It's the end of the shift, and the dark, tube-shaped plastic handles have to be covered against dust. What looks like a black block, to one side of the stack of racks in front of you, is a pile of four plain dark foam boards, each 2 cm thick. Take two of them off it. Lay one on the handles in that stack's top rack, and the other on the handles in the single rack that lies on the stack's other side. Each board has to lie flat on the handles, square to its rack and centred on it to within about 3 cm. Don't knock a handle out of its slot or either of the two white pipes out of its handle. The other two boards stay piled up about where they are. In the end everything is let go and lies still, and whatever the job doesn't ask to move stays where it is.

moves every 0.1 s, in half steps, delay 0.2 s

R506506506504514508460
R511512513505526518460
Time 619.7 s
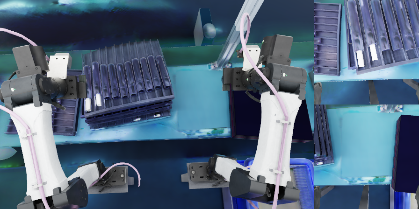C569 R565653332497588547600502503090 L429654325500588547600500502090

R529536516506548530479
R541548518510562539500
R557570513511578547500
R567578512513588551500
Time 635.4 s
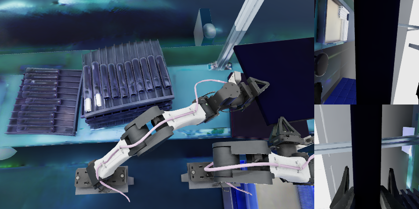C569 R607675302507512599496599488019 L596678332594512531508401514090

R498482502510498499490 L500500500500500500460
R498482502510498499490 L500500500500500500460
R500482502510498499490 L500500500500500500460
R502482502510498499490 L500500500500500500460
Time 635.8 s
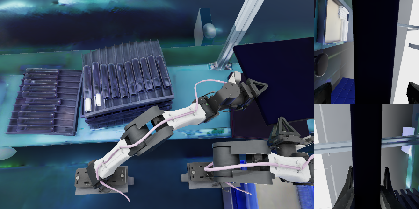C569 R606675302507512599497599488019 L596678332594512531508401514061

R500482502510498499490 L500500500500500500460
R502480500510500499490 L500502500500500500479
R502480500510500497490 L500504500498500500482
R500480502510500497490 L500504500498500500482
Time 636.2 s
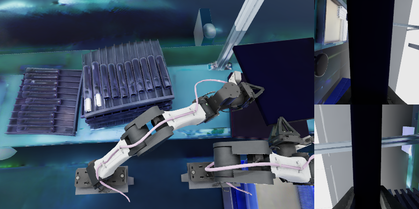C569 R606675302507512599496599488019 L596678332595511531508401513020

R500480502510498497490 L500504500498500500482
R500480500510500497540 L500504500
R502484498510502497540 L498508500
R505486478508514498532 L484490493508512494490
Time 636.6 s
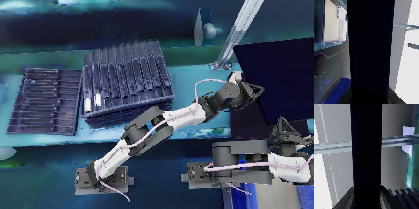C569 R607674302507511599497599489028 L596677332595511531507401514020

R507498458504526504500 L471452486523524483490
R512502431504542506500 L427454488531530484490
R515504415504552506500 L382456503533530486490
R519512419502548498490 L333462516531522492490
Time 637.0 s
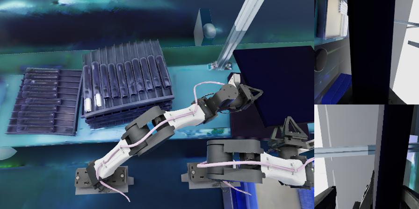C569 R608672298516509598499600491060 L596680329596510525506401516019

R518526435498538494490 L310462521527514492490
R513566453498526504494 L310424501523512481490
R514590459496524508500 L323382479528516472490
R510608469495518514500 L330358464530518466490
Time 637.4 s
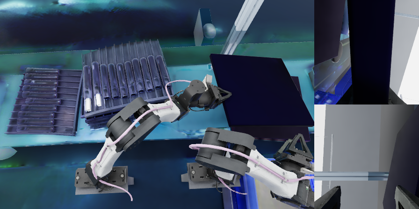C569 R613671283544505590505599491051 L562697335595523520519404521019

R505618478493514518500 L332366454528518468490
R496628496490508537500 L329386450526510473490
R485640509487506553500 L327408452523500477490
R483630523478500563500 L319426471531472484490
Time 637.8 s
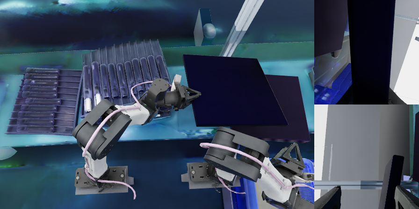C569 R615684279550505587502600493051 L533689331597517519513403522019

R482626531466494570500 L314434489539446488490
R492620532450494567500 L339440514546424495490
R500624526438498564500 L363440538550410501490
R503630524430502562500 L399438550550404507490
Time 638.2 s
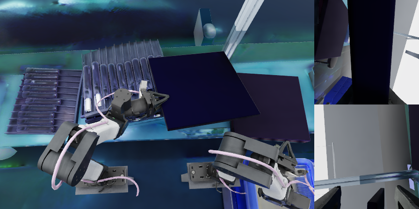C569 R613691285540512591487599493051 L502688328589516543506403522019

R505634520426506560500 L411438553546400509490
R503636518424510558500 L421436545540400508490
R503634512421516553500 L420436537534398506490
R507632514421518547500 L416436525528396502490
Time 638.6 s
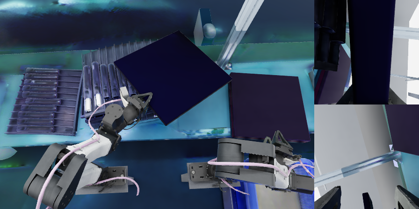C569 R610700296523533591470592474051 L491689332562517577509402515019

R513628515421522541500 L411440513524396497490
R517628511424528534500 L410444505519396491490
R522628507422532527500 L410450503515398485490
R524622507429536514500 L414454503515398477490
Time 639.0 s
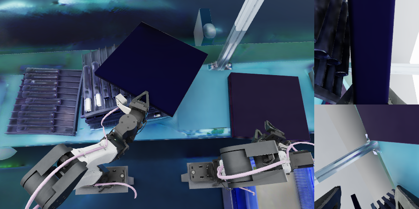C569 R607710307507554584457578454051 L485688332524515596512402513019

R527612512434538500500 L418460499518400473490
R522608507442536491500 L432470502520412469490
R512610503451536485500 L448478503524424467490
R499618482455534487500 L464508504517446481490
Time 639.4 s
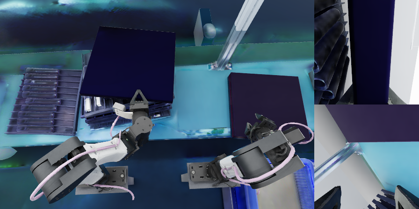C569 R603720318500566575453566441051 L478685334483511598501401511019

R496618472457532489500 L476532501508464494490
R500604462459532488500 L482534497506478496490
R503594456461530486500 L486526495508486494490
R505584448461528486500 L490514495511490491490
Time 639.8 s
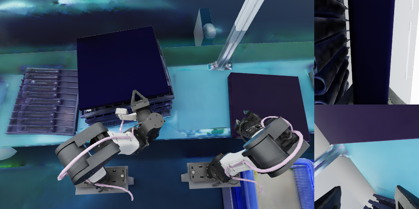C569 R595732323497571570451560437051 L476693335465510593499400510019

R508578440459526488500 L488512495511490491490
R518564441461526486500 L488512493508492492490
R524554441463526484500 L487514491506492494490
R528552442463526484500 L487510491506494496490
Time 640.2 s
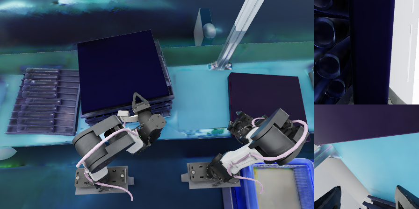C569 R591737323495573568450557435051 L476698335464509593497400509019

R528552442461526484500 L487508491504494498490
R526554439461526486500 L487502491504494500490
R526554439461526486500 L487498491502496500490
R527548444463524484500 L487494491502496502530
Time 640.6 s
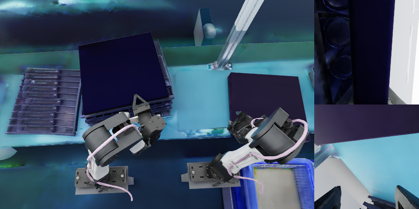C569 R591738323496573568450557435051 L476702335464509593496400508019

R533538454467522482500 L487494491502496502530
R538528464473518480500 L488494491502496502524
R536524468477516483500 L487498491498496506500
R532520472479514485500 L487502491498496508500
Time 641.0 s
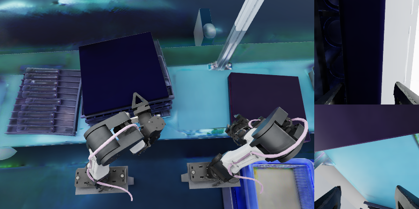C569 R590741319498577563447553433051 L476702335464508593494400506047

R528516476483512487500 L487502491496496508500
R523514479485510489500 L488502491498496508500
R519510483488508491500 L497500486498500506500
R515506487492506494500 L503498478498504504500
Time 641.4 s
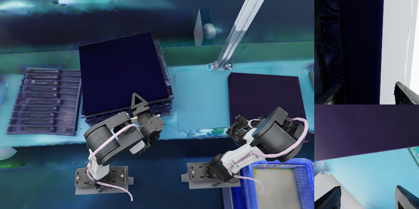C569 R592743317503581558447551432051 L475702335462508592495400507048

R508504492496504496500 L514494461500512502500
R504502496 L523490449500518500500
L526488441502522496500
L527486444502522494500
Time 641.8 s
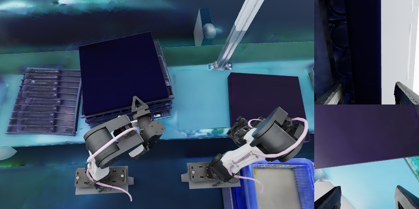C569 R593744315507583555446550432051 L477702329468508594500400509048

L516490463502514494500
L507492484502506494500
L500496498502500494500
R502498504 L498496502502498494500
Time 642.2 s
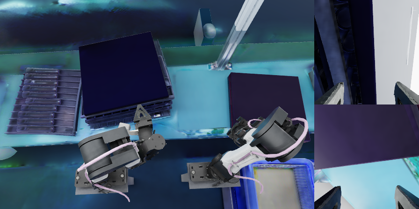C569 R593744315507583555446549432051 L480701322478508597501400508048

R502498502 L498496502502498494500
R502498502 L498496502502498494500
L498496502502498494500
hold
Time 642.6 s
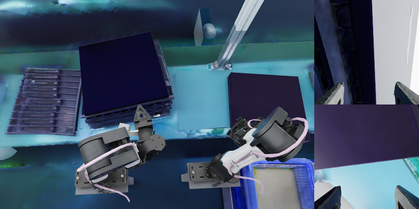C569 R594744315507583555446550432051 L480701321478508597500400508048

hold
hold
hold
hold
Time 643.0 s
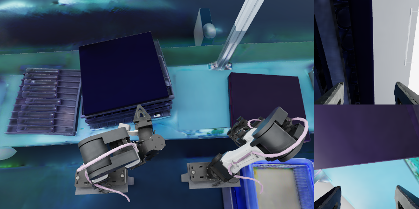C569 R594744316507583555447550432051 L480700322478508597499400507048

hold
R494516508
R489532515
R493540514
R505534512
R540514508504506492500
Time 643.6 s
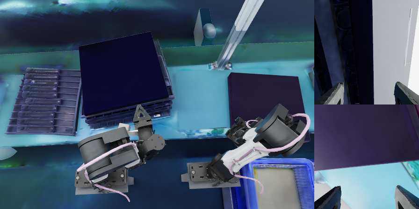C569 R591749315504584554446547430051 L480700322478507597498400507048

R564500504505510488500
R585490487503504482500
R586490469499496478500
R581494455495488478500
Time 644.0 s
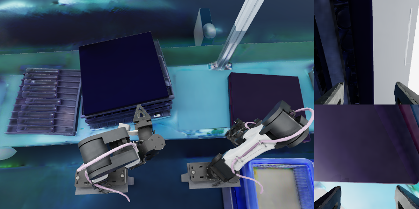C569 R597751315508583555444550433051 L480700322478507597498400507048

R583494451491484475500
R587494453492482473500
R589494457490480471500
R584494463490480473500
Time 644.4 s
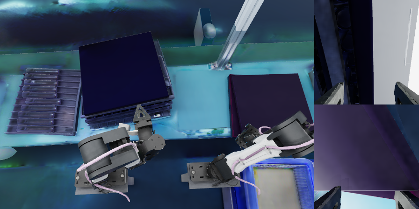C569 R609751307514583554450553432050 L480700322478507597498400507048

R580496469489482475500
R562500476489484481500
R543504483491488487500
R511502487492490492500
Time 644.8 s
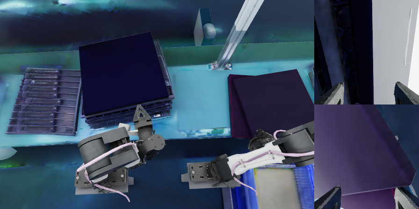C569 R622750302521582553460557428050 L480700322478507597498400507048

R489500485494494494500
R487498487496496496500
R493496490
R510490497498500494500
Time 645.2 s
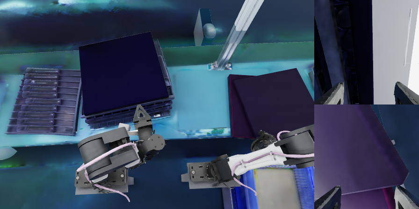C569 R620751300519583552464555425050 L480700322478507597498400507048

R512490501500500494500
R512490501500500494500
R512488501500500494500
R510490501
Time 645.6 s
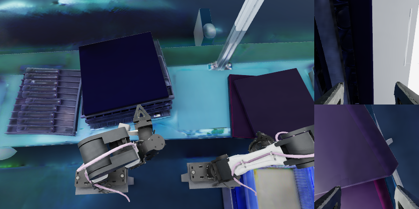C569 R620751299519583552464555425050 L480700322478507597498400507048

R508492500
R504498498
hold
hold
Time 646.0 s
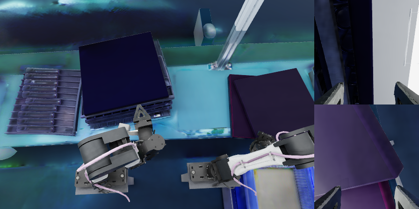C569 R621750300521583552465556425050 L480700322478507597498400507048

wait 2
R496518498514494493500
R492536496529486488500
R491544477549488481500
R496534466566488474500
R526502475578482465500
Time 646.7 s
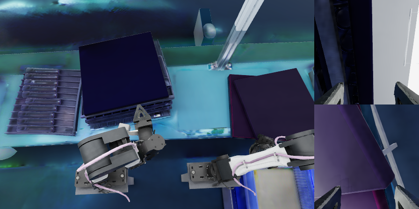C569 R621756296523577559467563430050 L480700322478507597498400507048

R537492476576480463500
R546488499574470466500
R537484516574460470500
R509482545569454482500
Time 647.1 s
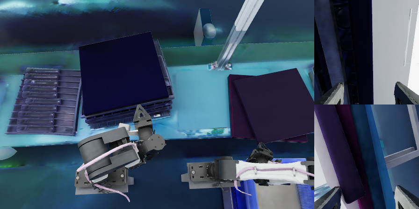C569 R627758290530549582479587456050 L480700322478507597498400507048

R480478565566452496500
R456480567552460509500
R454484561539468514500
R460486538527480516500
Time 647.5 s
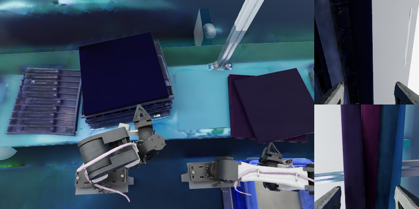C569 R637757295516519597503598480050 L480700322478507597498400507048

R467492520521490515500
R471496510515494515500
R471500508513496515500
R474502506511496515460
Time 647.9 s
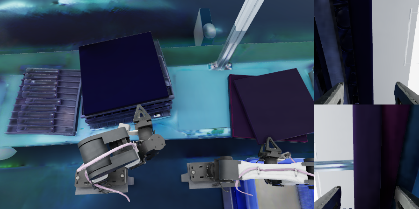C569 R635755299509513599503599487050 L480700322478507597498400507048

R474502506511496515460
R478502507509496513469
R486504505504498506480
R492506504500498504481
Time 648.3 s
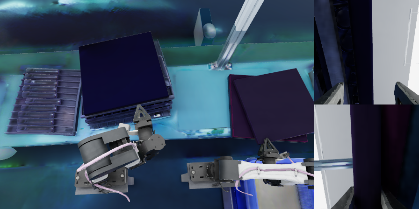C569 R633755300508507599499600493020 L480700322478507597498400507048

R494506504498500504481
R496508504
R496506504
R498492500 L528506500492516504538
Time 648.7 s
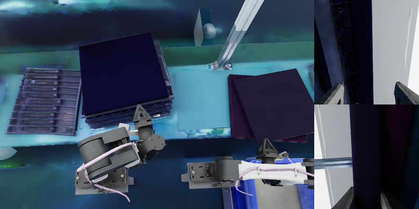C569 R632755300507506600499600494020 L480700322478507597498400507048

R500474498 L554510499485534509538
R490440491496504504490 L601506492479560509520
R483406483496506504490 L637506484477580509500
R447382475498510504490 L674490472478596505500
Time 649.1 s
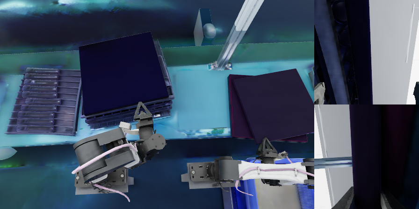C569 R631753300507507600498600493020 L485700322487511599500401511085

R422376469500514502490 L694476466480606501500
R423364473502512498490 L703462458484610499500
R439350482505508490490 L705458450486614497500
R478340495505504482490 L702456444490616497500
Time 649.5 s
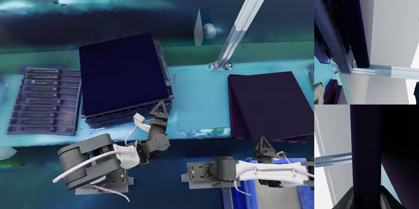C569 R619739298510512599489599489019 L506695321525518595503402517085

R496332504505500478490 L698452440492618494500
R497326510509500485490 L686452439492618492500
R491322515512498493490 L682460437493620490500
R481316517516496499490 L666478436492620492500
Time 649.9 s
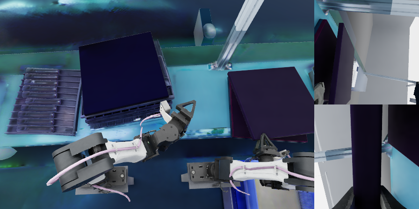C569 R613714298510516598496599484019 L538682317574517566507402518085

R473312516520496505490 L648484435492618494500
R475324513520498505490 L641486460494596494500
R479334511518498501490 L639484484496576492500
R484366507518498499490 L637490484500554492500
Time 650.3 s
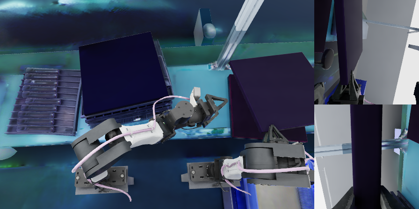C569 R609694301508516598497599484019 L561677316595514527510402517085

R490390505518498497490 L630500478502538492500
R496420502518500495490 L618514471500526496500
R500436500519500491490 L614520467500518498500
R504442500517500485490 L598526470498514502500
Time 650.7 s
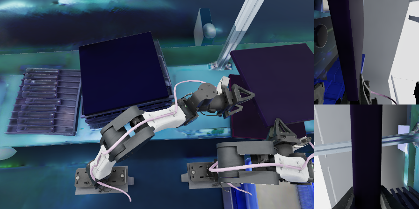C569 R606680302506516598491598484019 L584672318600507504507401513085

R506444498517500481490 L583528481498508504500
R506444498517500479490 L551528489496506504500
R506444498517500477490 L528528494
R508448498517498479490 L512528493
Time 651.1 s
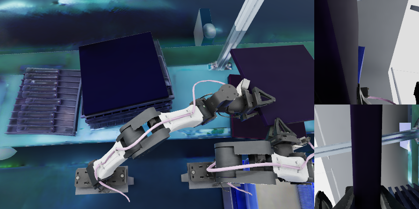C569 R605679302506516598488598485019 L598673315600507499507401512085

R508456500517498483490 L510524493
R504470500515498491490 L512522493
R500482500512498497490 L512520493
R498488500510500499490 L510518493
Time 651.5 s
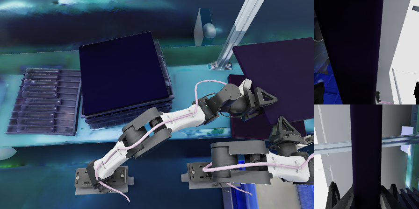C569 R606674302507513599496599488019 L598674315600508499508401513085

R498488500510500501490 L506508492
R498488500510500501490 L504494492
R496488502510498501490 L502486496
R496488502510498501490 L500488498
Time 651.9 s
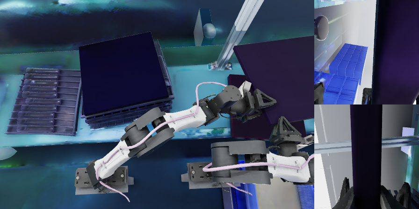C569 R607674302507512599498599488019 L600678315599510498510402515085

R494488502510498501490 L500492500
R494488502510498501490 L500496500
R494488502510498501490
R494488502510498501490
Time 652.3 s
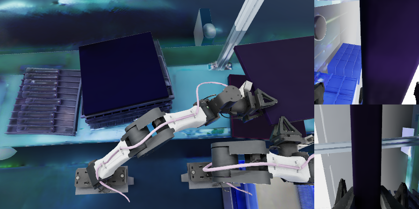C569 R607674302507512599498599488019 L600676315600508498508401514085

R496488502510498501490
R496486502510498501490
R496486502510498501490
R496486502510498501490
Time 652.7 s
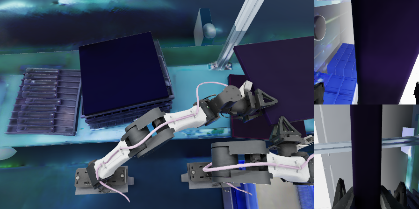C569 R607674302507512599498599488019 L600676315600508498508401514085

R496486502510498501490
R498486502510498501490
R498486502510498501490
R498484502510498501490
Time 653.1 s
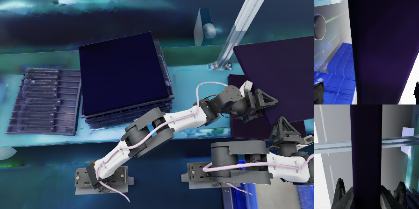C569 R607674302507512599498599488019 L600676314600508498508401514085

R498484502510498501490
R498484502510498501490
R498484502510498501490
R498484502510498501490
R498484502510498499490
